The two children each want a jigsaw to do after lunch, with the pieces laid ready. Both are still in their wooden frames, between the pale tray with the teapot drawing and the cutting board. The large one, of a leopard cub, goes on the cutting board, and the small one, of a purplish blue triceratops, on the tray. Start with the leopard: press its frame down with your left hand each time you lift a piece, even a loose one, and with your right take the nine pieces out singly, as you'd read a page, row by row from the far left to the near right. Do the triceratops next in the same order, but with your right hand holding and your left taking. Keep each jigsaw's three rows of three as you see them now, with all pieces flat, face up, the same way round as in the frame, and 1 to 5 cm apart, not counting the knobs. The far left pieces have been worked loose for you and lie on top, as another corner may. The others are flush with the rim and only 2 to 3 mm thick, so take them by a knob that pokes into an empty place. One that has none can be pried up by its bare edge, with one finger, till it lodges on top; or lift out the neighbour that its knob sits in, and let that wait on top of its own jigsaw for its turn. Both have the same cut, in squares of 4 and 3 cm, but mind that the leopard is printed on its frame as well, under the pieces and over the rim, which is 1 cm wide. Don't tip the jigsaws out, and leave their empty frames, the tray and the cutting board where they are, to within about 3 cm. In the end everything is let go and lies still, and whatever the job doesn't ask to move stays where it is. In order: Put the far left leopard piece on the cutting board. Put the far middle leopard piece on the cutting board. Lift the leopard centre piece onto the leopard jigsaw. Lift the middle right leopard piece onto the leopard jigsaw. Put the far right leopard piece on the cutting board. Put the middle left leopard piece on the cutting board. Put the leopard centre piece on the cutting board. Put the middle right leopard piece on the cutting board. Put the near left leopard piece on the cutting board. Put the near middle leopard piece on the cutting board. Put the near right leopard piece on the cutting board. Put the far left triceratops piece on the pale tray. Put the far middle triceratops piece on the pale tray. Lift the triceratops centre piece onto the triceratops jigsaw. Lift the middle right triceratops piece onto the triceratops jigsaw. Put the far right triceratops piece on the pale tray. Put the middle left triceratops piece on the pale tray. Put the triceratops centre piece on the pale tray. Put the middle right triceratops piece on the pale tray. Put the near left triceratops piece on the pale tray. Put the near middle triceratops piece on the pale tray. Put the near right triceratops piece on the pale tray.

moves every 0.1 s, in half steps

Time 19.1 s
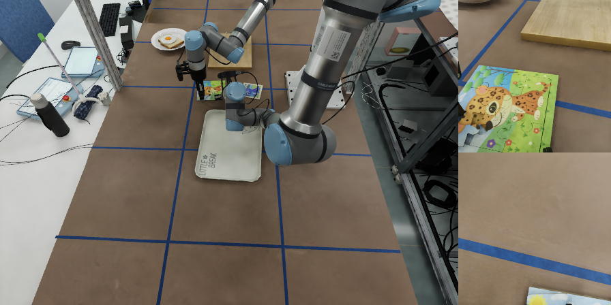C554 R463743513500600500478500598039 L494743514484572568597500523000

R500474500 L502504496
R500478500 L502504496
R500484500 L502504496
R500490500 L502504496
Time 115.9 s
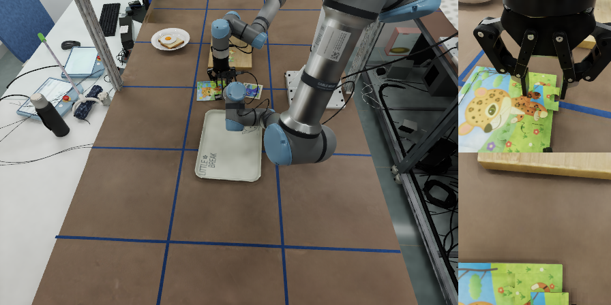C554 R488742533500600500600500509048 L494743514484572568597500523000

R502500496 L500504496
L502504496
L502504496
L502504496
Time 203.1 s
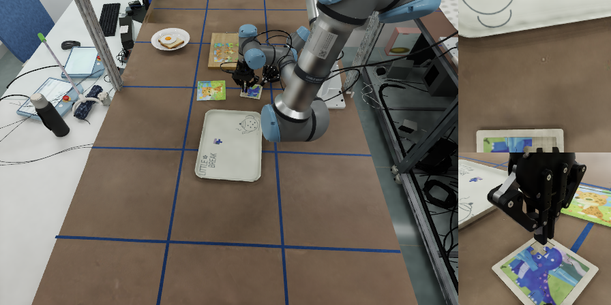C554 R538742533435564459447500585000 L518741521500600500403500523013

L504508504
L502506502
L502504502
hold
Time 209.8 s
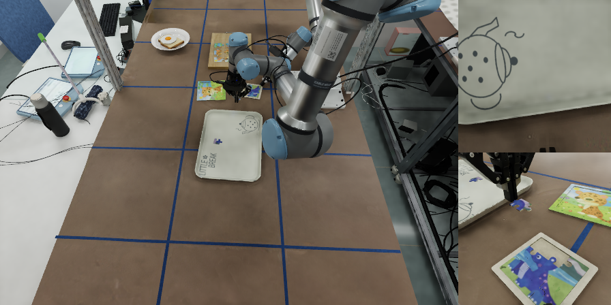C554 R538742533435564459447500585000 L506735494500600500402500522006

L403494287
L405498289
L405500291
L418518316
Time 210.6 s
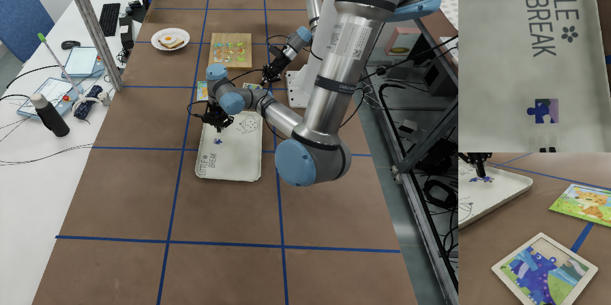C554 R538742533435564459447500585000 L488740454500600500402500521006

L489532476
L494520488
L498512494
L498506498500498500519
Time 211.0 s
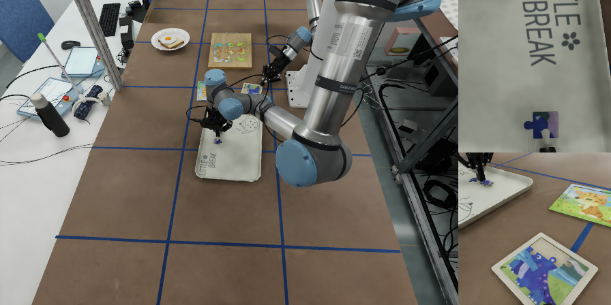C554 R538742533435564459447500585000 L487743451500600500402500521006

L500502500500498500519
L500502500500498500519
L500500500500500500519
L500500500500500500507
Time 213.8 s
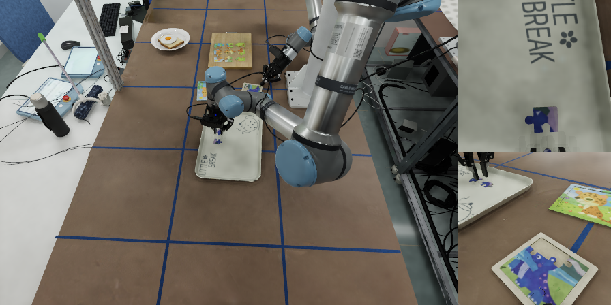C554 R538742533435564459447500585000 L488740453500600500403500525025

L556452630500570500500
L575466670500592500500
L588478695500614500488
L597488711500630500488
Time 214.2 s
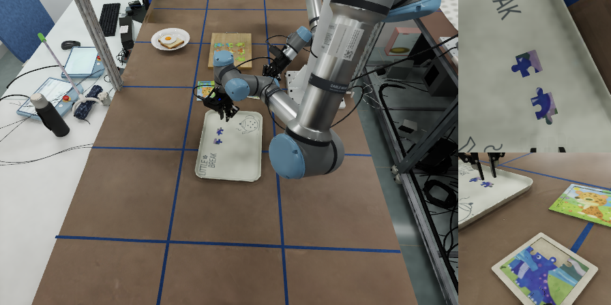C554 R538742533435564459447500585000 L496735471500600500417500556025

L601494719500640500488
L603496725500646500490
L603498725500644500500
L603500725500640498500
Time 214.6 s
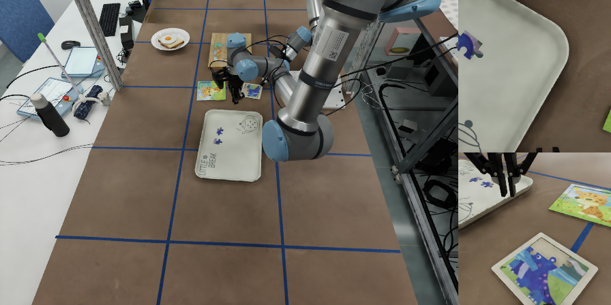C554 R538742533435564459447500585000 L507735498500600500463500593014

L597510709500624498500
L588520693500610500500
L569536646500582500500
L549550605500560500500
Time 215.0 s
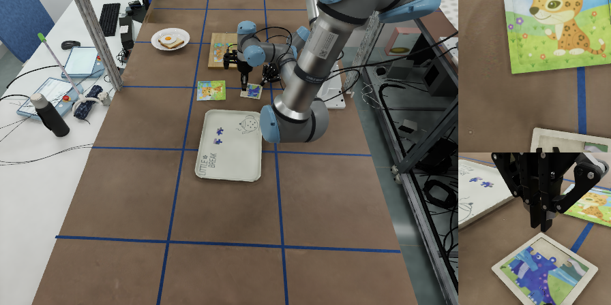C554 R538742533435564459447500585000 L518737521500600500509500600014

L530542563500536500500
L517532535500520500500
L509520518500510500500
L504510510
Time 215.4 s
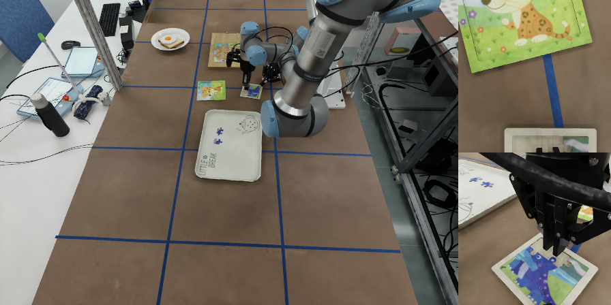C554 R538742533435564459447500585000 L521741527500600500521500598014

L502506506
L502502504
hold
hold
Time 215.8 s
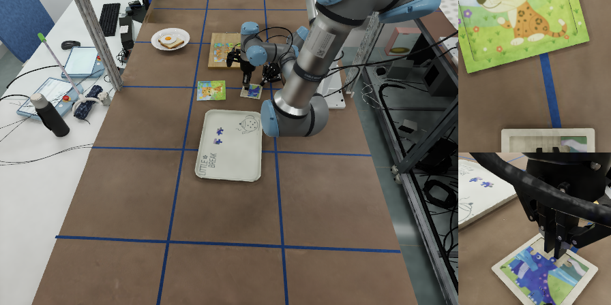C554 R538742533435564459447500585000 L521742527500600500521500598014

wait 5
L498506500
L496512502
L496516502
L496518502
L498514502
L500510500
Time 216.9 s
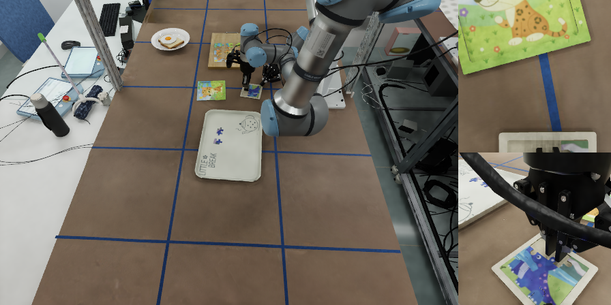C554 R538742533435564459447500585000 L520743527500600500521500598014

L500506500
L500504500
hold
hold
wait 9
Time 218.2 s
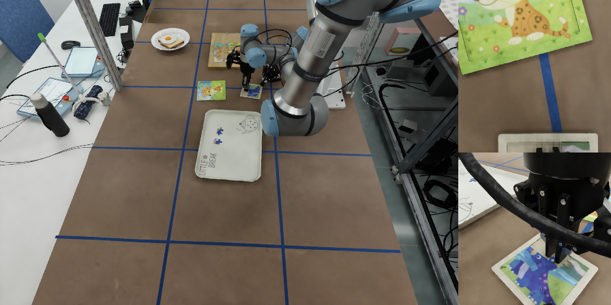C554 R538742533435564459447500585000 L520744527500600500521500598014

L500500500500500500486
L500500500500500500486
L500500500500500500486
hold
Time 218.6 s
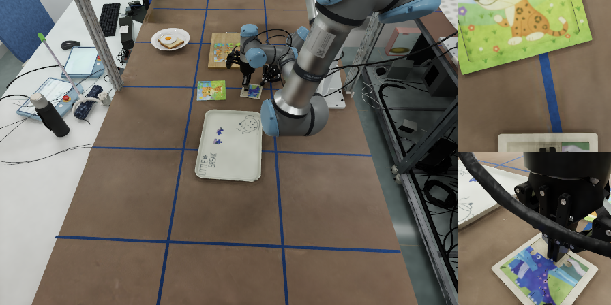C554 R538742533435564459447500585000 L520744527500600500521500598007

L500500500500500500493
L500500500500500500493
L500500500500500500493
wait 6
L500494500
L500486500
L500480500
L500474500
L500478500
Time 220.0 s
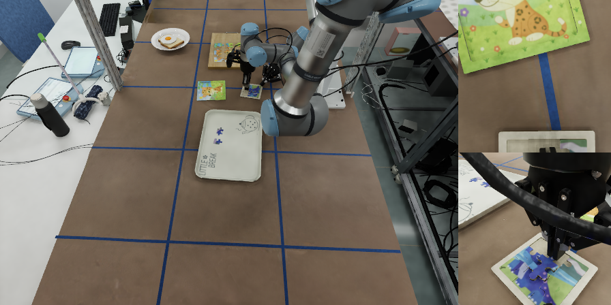C554 R538742533435564459447500585000 L521742528500600500521500598007

L498482500
L498488498
L498494498
L498496498
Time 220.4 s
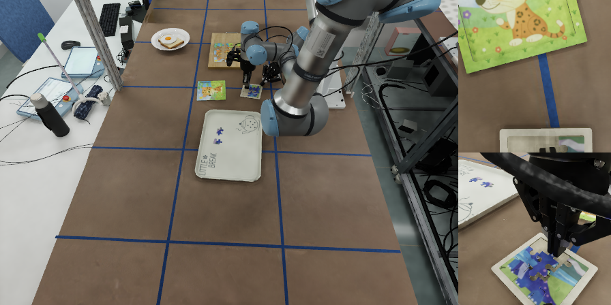C554 R538742533435564459447500585000 L521741528500600500521500598007

hold
hold
hold
hold
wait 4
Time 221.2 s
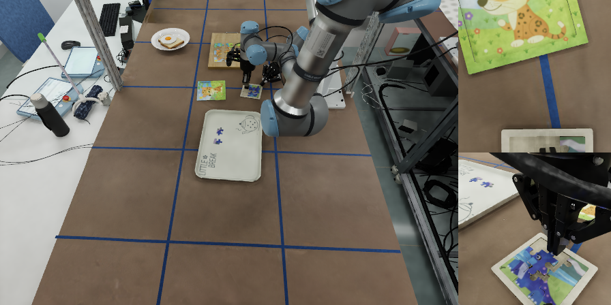C554 R538742533435564459447500585000 L520741527500600500521500598007

L484500491
L467500481
L443500466
L425502454
L429510456
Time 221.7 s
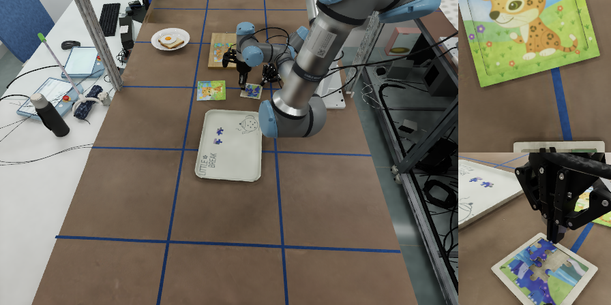C554 R538742533435564459447500585000 L515741524500600500521500598007

L439518462
L459520475
L476518485
L488514492
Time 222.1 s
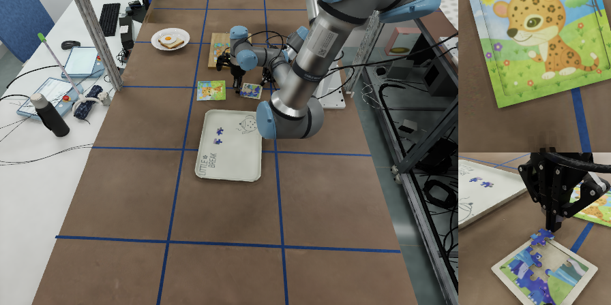C554 R538742533435564459447500585000 L509742520500600500521500598007

L494510496
L498506498500498500519
L498504498500498500519
L498504498500498500519
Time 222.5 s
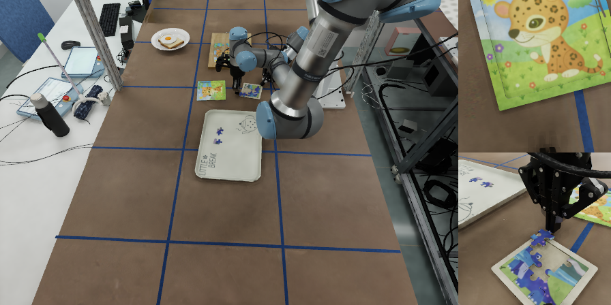C554 R538742533435564459447500585000 L509743520500600500521500598013

L500502498500500500519
L500500500500500500507
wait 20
L500498500
L500494500
L502488500500494500500
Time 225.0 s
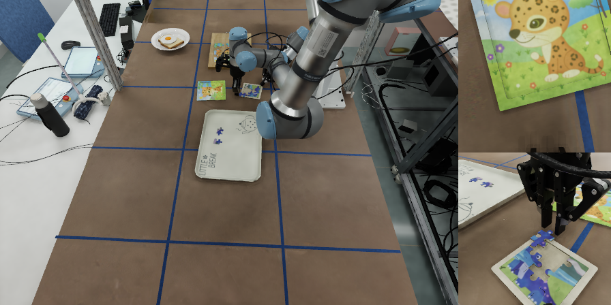C554 R538742533435564459447500585000 L509743520500600500521500598025

L504482502498488502500
L512480504498470504500
L518482505496454504500
L530486511494430506500
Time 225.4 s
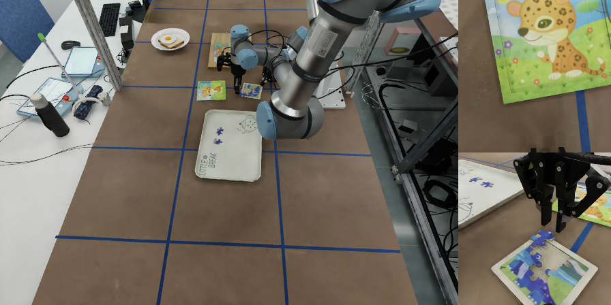C554 R538742533435564459447500585000 L510741521499600499510501599025

L536488513494412508500
L545492517492392510489
L549494518492380512489
L553496518490370514489
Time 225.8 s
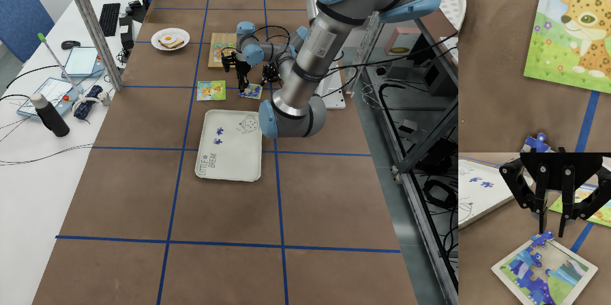C554 R538742533435564459447500585000 L514740522496600495469503595020

L555498520490364514490
L555498518490366514500
L553498518490368514500
L549500516490380514500
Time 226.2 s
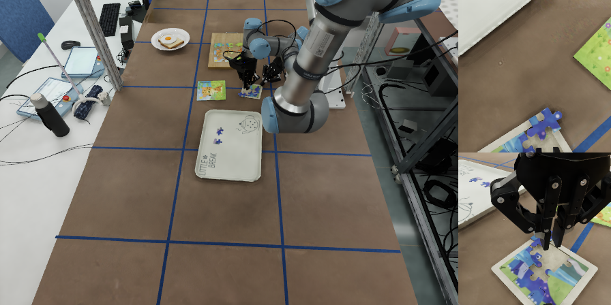C554 R538742533435564459447500585000 L521739525495599489423503564015

L542502515492392512500
L536504511492414510500
L530506509494432508500
L522510505496456504500
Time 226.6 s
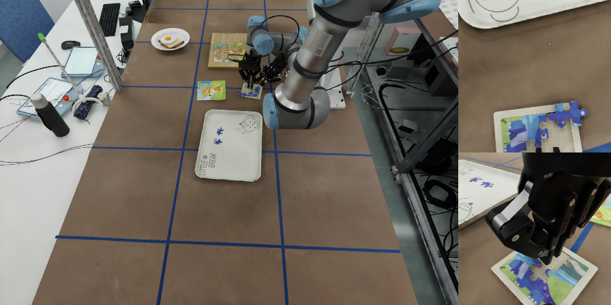C554 R538742533435564459447500585000 L525740526496599484404501530015

L514514504498474502500
L508512502498486502500
L504510500498492500500
L502506500
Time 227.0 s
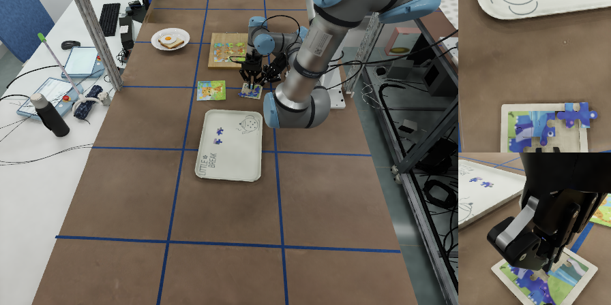C554 R538742533435564459447500585000 L527741527496599483402500521015

L500504500
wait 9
L502506498500502500500
L504512496502504500500
L502514498
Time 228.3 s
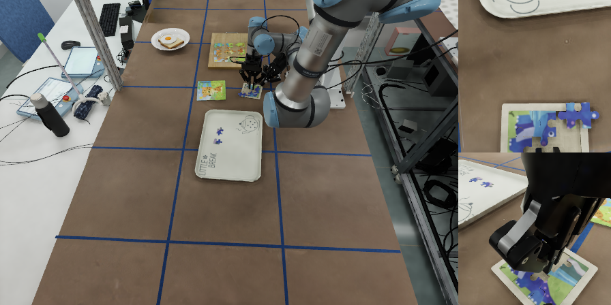C554 R538742533435564459447500585000 L527742527497598483402500521015

L504518496
L504516498
L504512498
L502510498
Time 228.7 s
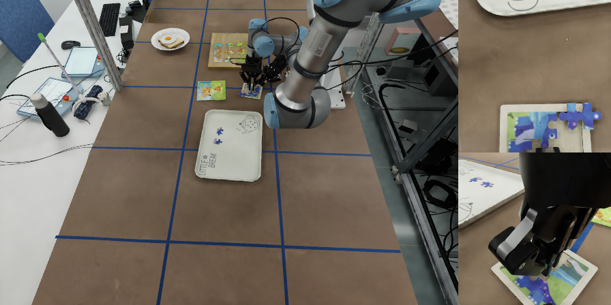C554 R538742533435564459447500585000 L527743527496599484402500522015

L502506498
L502506498
L502504498
hold
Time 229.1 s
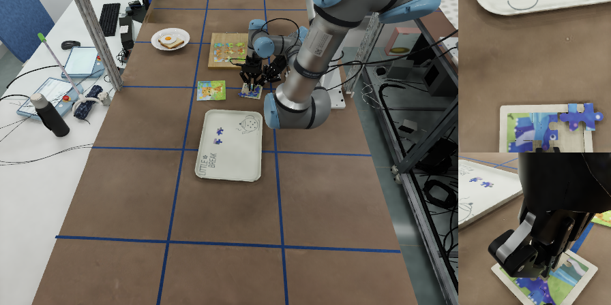C554 R538742533435564459447500585000 L527744526496599483402500522015

hold
hold
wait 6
L500498502500500500485
L500498502500500500485
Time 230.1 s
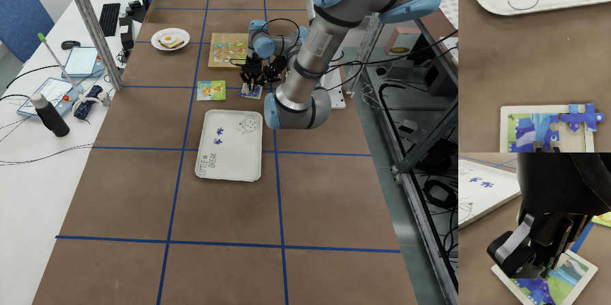C554 R538742533435564459447500585000 L527744526496599483402500522015

L500498502500500500485
hold
L500498502500500500493
L500500502500500500493
L500500500500500500493
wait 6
L500494500
L500486500
L500480500
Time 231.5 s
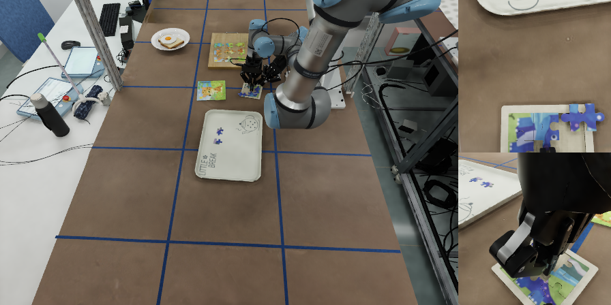C554 R538742533435564459447500585000 L527743526496599483402500522006

L500474500
L500478498
L498484498
L498490500
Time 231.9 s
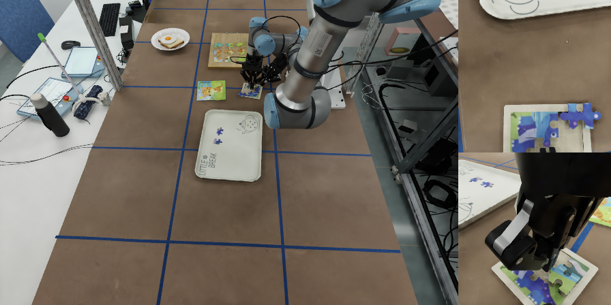C554 R538742533435564459447500585000 L527741526496599483402500522006

L498494500
L498496500
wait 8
L511500482
L523500463
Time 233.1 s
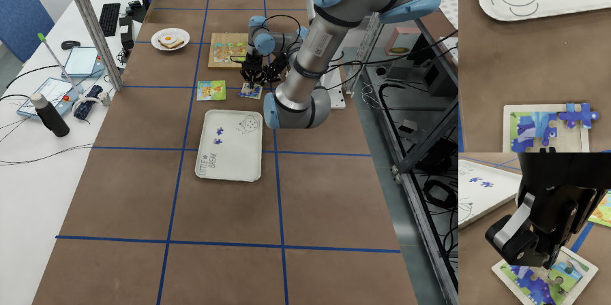C554 R538742533435564459447500585000 L527740526496599483402500522006

L538502439
L551504418
L548512424
L542518435
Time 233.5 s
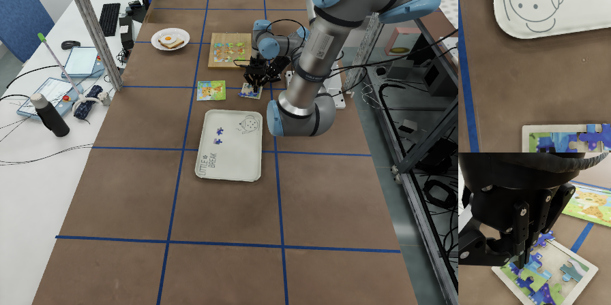C554 R538742533435564459447500585000 L532740518496599483402500522006

L529520455
L519518471
L511514484
L506510492
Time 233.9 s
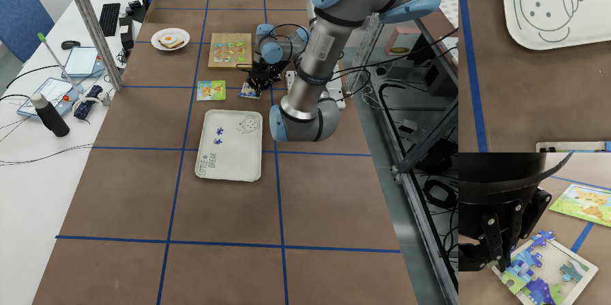C554 R538742533435564459447500585000 L534742514497599483402500522006

L504508496500498500519
L502504498500498500519
L502504498500498500519
L502504498498500500519
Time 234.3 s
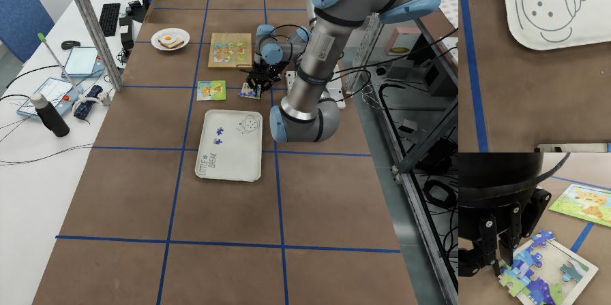C554 R538742533435564459447500585000 L535743514497599484402500521022

L502502498498500500507
hold
hold
hold
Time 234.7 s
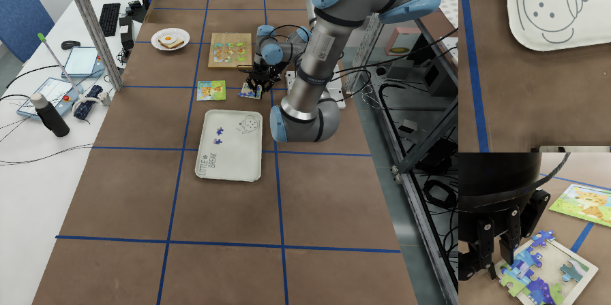C554 R538742533435564459447500585000 L535743513497598483402500521025

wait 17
L500496500
L500492500
L498488504502506500500
L498482506502512498500
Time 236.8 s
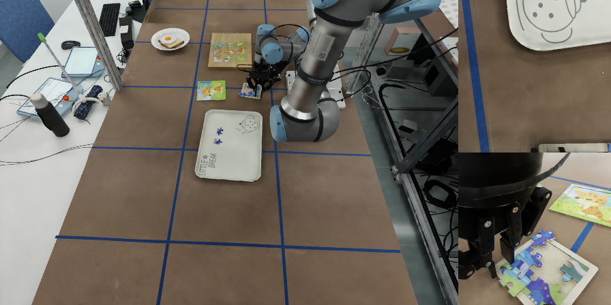C554 R538742533435564459447500585000 L535742514496598483402500522025

L494482514504530494500
L491484520506546490500
L489486532510568486500
L485488542513586482500
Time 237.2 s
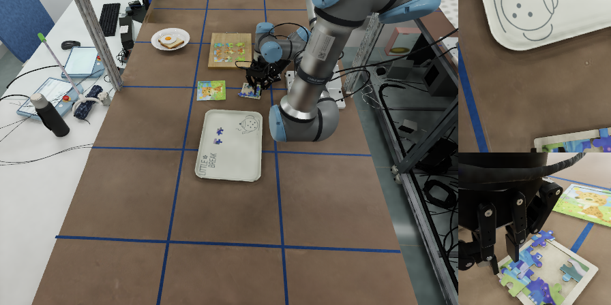C554 R538742533435564459447500585000 L534740516497599486408503539025

L484492549515604478489
L482498553517618475489
L482498557517626473489
L480500561519632473490
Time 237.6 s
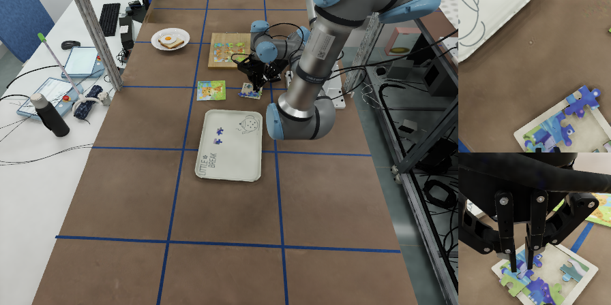C554 R538742533435564459447500585000 L532740522503600493436507576015

L480500559519630473500
L482500557519628473500
L484500551517616475500
L485500546515606478500
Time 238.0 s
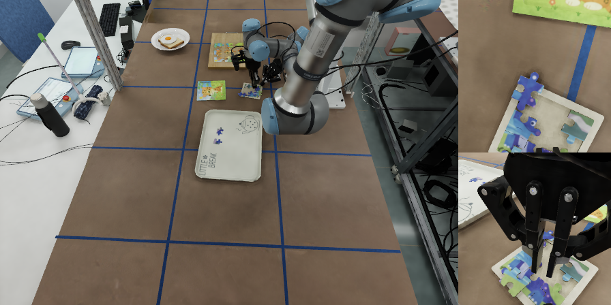C554 R538742533435564459447500585000 L530740528511599497484505599014

L487504538511586482500
L489506532510568486500
L491510522506544492500
L495512516504526496500
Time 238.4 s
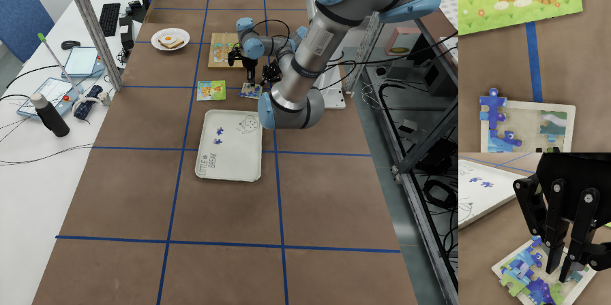C554 R538742533435564459447500585000 L529740532516599497515501599014

L496510510502514498500
L498508506502506498500
L498504504
hold
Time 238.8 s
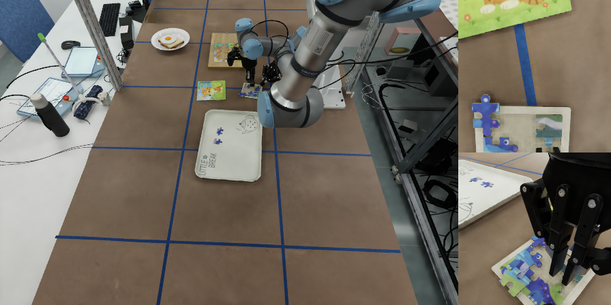C554 R538742533435564459447500585000 L528741533517598497519500598014

hold
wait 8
L500508500
L498514502
L498516502
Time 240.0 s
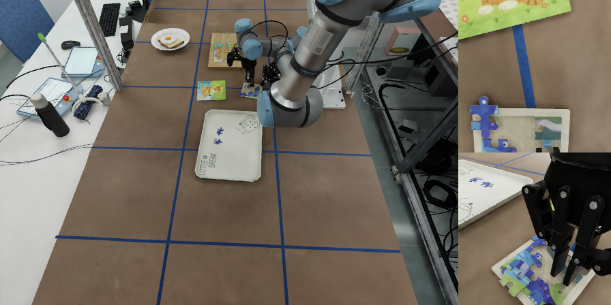C554 R538742533435564459447500585000 L528742533517598497519500598014

L498516502
L500514500
L502510500
L502508500
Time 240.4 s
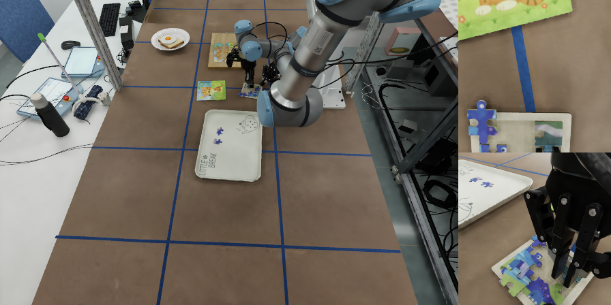C554 R538742533435564459447500585000 L528743534517598497519500598014

L502506500
L504504500
L504502500
hold
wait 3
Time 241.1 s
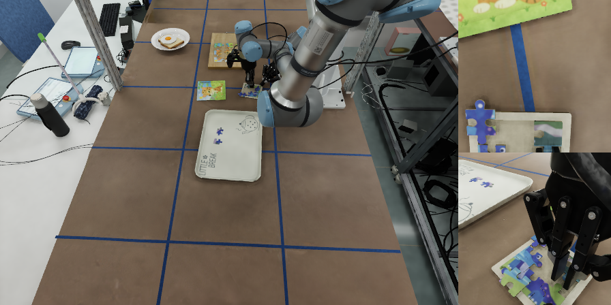C554 R538742533435564459447500585000 L528744534517598497519500598014

hold
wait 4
L498500500500500500485
L498500500500500500485
L498500500500500500485
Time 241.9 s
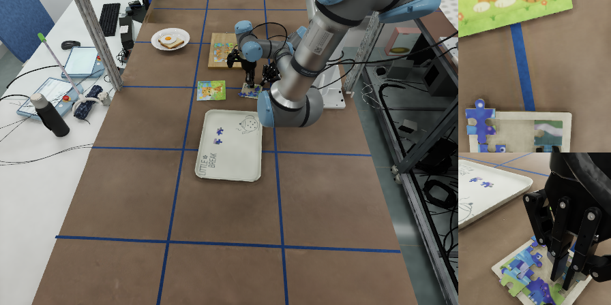C554 R538742533435564459447500585000 L528744534517598497519500598010

hold
L498500500500500500493
L498500500500500500493
L498500500500500500493
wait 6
L500494502
L500486502
L500480502
L500472502
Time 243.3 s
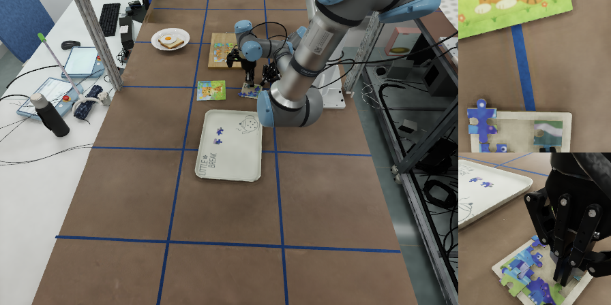C554 R538742533435564459447500585000 L528743534517598497519500598007

L500476502
L502482502
L502490502
L502494502
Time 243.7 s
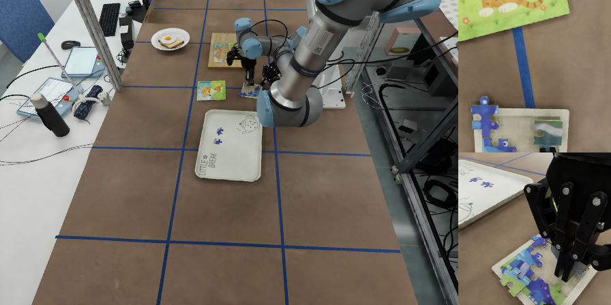C554 R538742533435564459447500585000 L528741534517598497519500598007

hold
hold
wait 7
L496488492
L494472484
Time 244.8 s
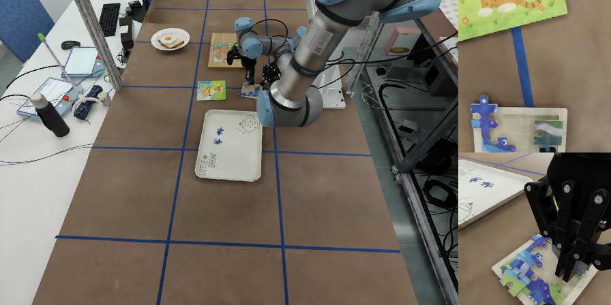C554 R538742533435564459447500585000 L528740534517598497519500598007

L479464453
L464460423
L444470382
L429480348
